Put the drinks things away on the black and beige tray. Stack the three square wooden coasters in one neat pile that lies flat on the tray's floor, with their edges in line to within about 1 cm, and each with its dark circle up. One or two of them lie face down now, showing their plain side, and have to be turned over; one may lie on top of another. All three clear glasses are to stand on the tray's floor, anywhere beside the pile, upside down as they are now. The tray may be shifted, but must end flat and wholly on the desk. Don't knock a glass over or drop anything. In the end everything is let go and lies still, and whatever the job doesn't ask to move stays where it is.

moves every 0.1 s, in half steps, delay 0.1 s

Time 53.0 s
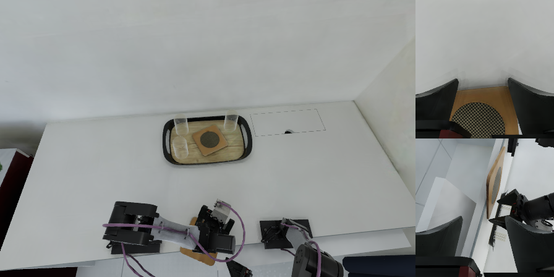C560 R522738244414533539470406513074 L510736289527571565591504458086

L433368633504452486500
L420370634506448485500
L397386627508444488500
L384394622509442490500
L367406615509436490500
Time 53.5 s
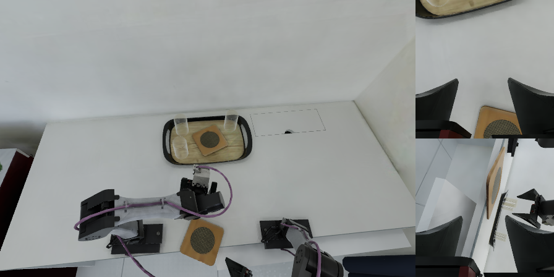C560 R522738244414533539470406514074 L488717316500571570600504496086

L360414611511432491500
L349430606510428492500
L341442604512424495500
L338464601511422497500
L337480596511422499500
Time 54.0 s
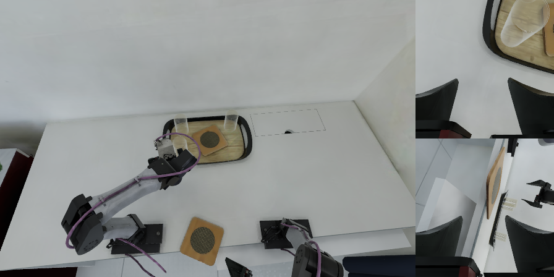C560 R522738244414533539470406514074 L454708339465571562588501548086

L366496582508438502500
L395504567506452502500
L441492542508474502500
L472482526508488502500
L493474517508496502500
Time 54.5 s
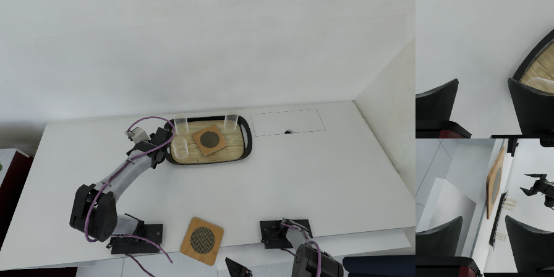C560 R522738244414533539470406514074 L435712350448571548568502573086

L494474515508496502500
L494474515508496502500
L494476513508496502500
L493480511506496502500
L491488504503496503500
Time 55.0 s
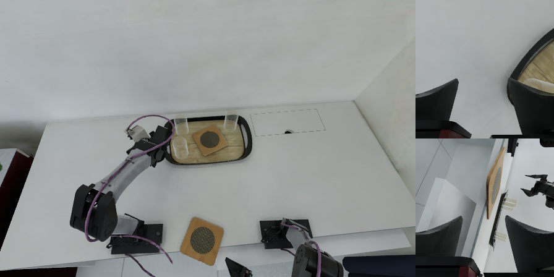C560 R522738244414533539470406514074 L435710352448570549568499573086

L491492502
L496496501
hold
hold
hold
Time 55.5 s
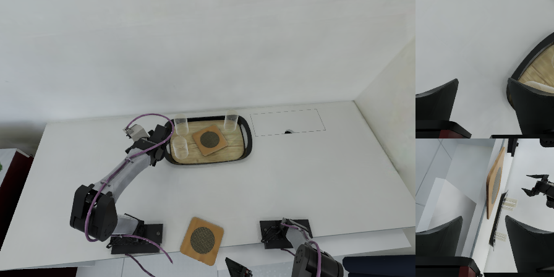C560 R522738244414533539470406514074 L434709352446569549567500574086

hold
R483500502500492500500
R466500501500484500500
R459496522514480494500
R460502541534480482500
R459510545540482476500
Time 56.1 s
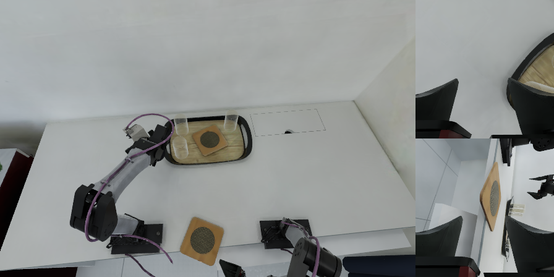C560 R513736242409529532480406527074 L434709352446569549567500574086

R456516540538484475500
R466524532534486476500
R478532529530486475500
R491532518523486477490
R499530512517488482490
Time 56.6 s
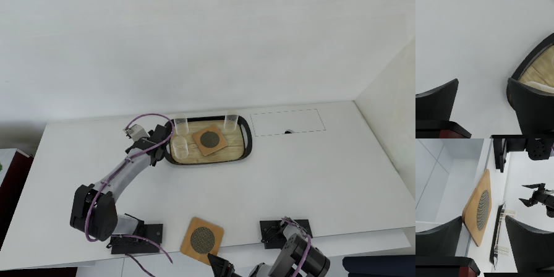C560 R503734247410529533476405517070 L434709352446569549567500574086

R506532508514488485480
R509532506512490487486
R512532509512492487492
R513530512510494486500
R513530512509494488500
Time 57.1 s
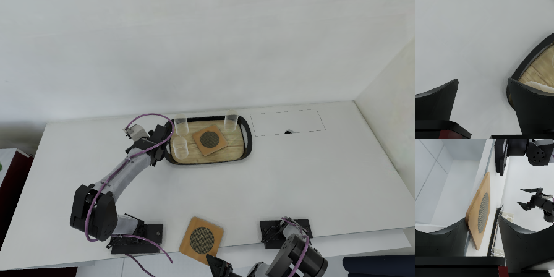C560 R503735247410530531473405514051 L434709352446569549567500574086

R510522509507496489500
R505512504504496493481
R502500501501498496481
R502476501501500498470
R502454501500500500480
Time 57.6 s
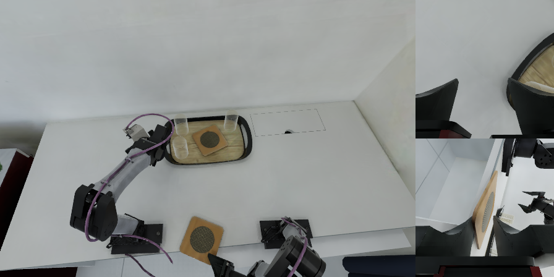C560 R505739249411535531466406508023 L434709352446569549567500574086

R497426497494500507477
R493412494492500508487
R490392499495502505493
R481374501496504501495
R466340524487512509495
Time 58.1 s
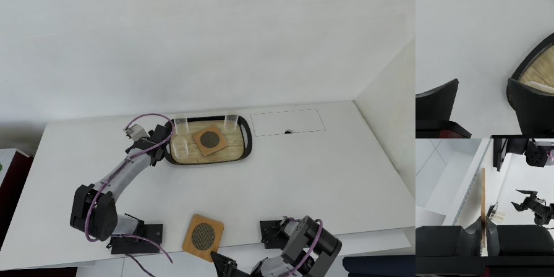C560 R506725252414538533461408503006 L434709352446569549567500574086

R459318545482516514495
R469330583485520510495
R480346604488522507495
R494368621488524505495
R504376630488524505495
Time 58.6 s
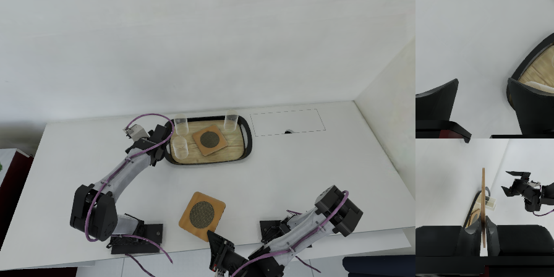C560 R502697272421541546462409516006 L434709352446569549567500574086

R511388636488524505495
R515394641490524506495
R508410645492526506495
R501422648492526506495
R486446652495524505495
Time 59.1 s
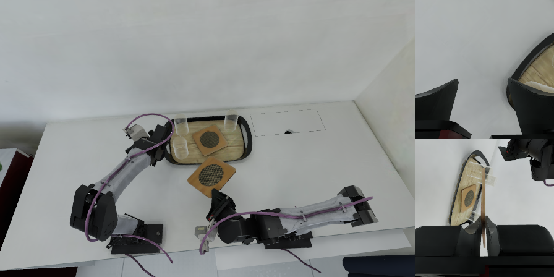C560 R506682306437545563467411531006 L434709352446569549567500574086

R471468654497522503495
R458496652499516504495
R455508649499514504495
R464524646501510504495
R471534643503510505495
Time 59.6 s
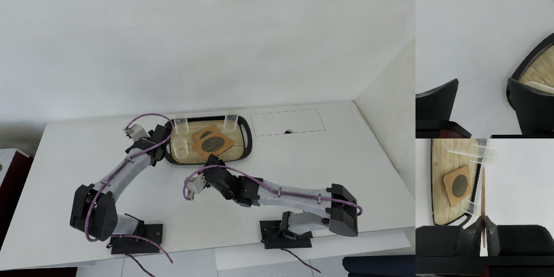C560 R502688341452548573474412540006 L434709352446569549567500574086

R487558631505508505495
R493576618505506505495
R499588579503502503495
R509608544
R505584512497496495495
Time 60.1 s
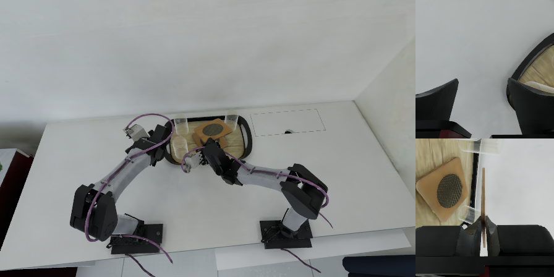C560 R503706365457544579480410539006 L434709352446569549567500574086

R500548500
R494508498
R492490500503498505495
R494492498
R494492498
